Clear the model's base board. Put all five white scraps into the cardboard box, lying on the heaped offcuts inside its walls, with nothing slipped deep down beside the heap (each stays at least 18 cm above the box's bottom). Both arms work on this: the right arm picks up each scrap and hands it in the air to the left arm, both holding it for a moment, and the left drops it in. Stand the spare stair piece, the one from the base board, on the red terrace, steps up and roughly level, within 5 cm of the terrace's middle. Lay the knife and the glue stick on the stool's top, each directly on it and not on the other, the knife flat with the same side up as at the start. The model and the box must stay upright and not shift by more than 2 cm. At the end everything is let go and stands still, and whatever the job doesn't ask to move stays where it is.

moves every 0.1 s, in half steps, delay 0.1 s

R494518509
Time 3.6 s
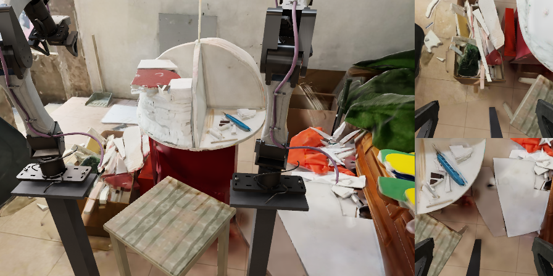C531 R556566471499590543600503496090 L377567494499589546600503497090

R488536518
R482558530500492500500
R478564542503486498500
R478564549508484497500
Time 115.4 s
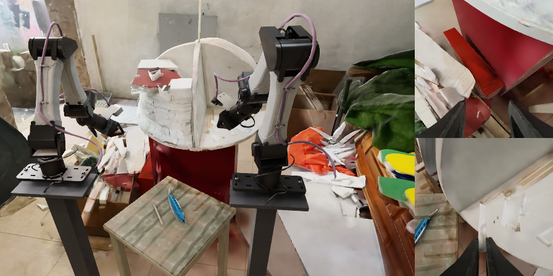C531 R513626476443570543560500580006 L405655524547569555577499436039

R463478458501474509494 L531444439502528496493
R460480453500474507494 L535446432501530494493
R453478447501472509494 L542442417500534493500
R462478456501476509494 L535450432500528493500
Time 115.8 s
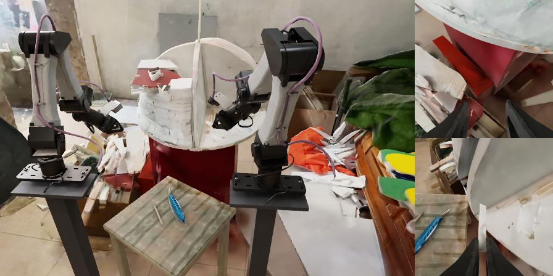C531 R509624472437568538552500586006 L408647517554567551569500427034

R461480459500478510494 L538452429500528493500
R459480458500476510494 L543452421498530494500
R450476452500472510494 L549446410497534492500
R460478460501478509494 L541452425498528494500
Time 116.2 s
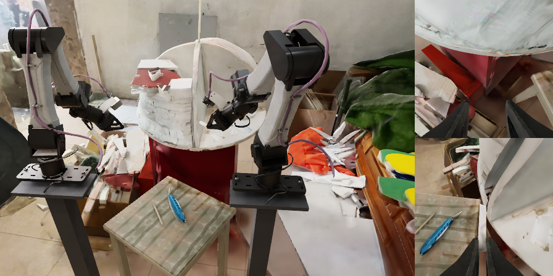C531 R505622468432566532544501590006 L413640509560566545560501420034

R458478461501478509494 L539454424497530492500
R455478460501478512494 L541458415495530493500
R449476458499474513494 L546452405494534492500
R459478465501480512494 L540460418494528492500
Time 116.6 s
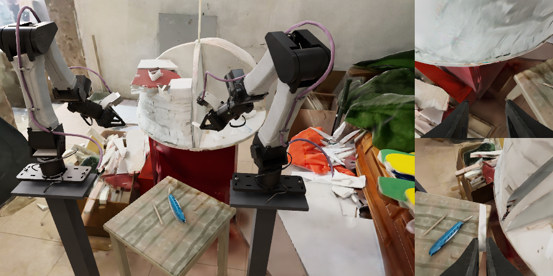C531 R499621464428564526534501594006 L418632501566564539549502413034

R457474469502480513494 L538460418494528492500
R451472468503480515494 L539460409493530493500
R442468465503476518494 L542452400493534493500
R452470473503480515494 L536460416494528492500
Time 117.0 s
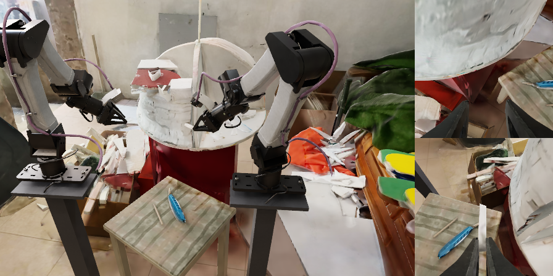C531 R493620460423561519526502597006 L423624493571563531538503407034

R453472474501482516494 L533462414491528491500
R448472475501482516494 L535460410490528492500
R438472470501478516494 L540450404491532491500
R450472477500482514494 L533454421493526490500
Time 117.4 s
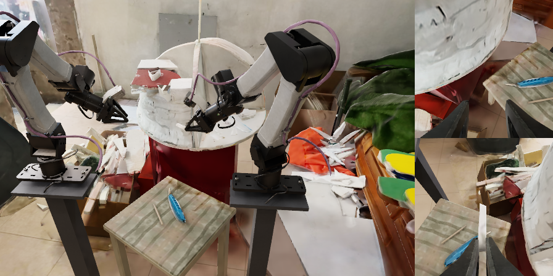C531 R487619457420558513518503598006 L429619483576562521526502403034

R447470483501484516494 L532454424493526490500
R443464488504484517494 L535450422493528490500
R432460486504482517494 L543440414496532491500
R443460491504486517494 L531446429498526490500
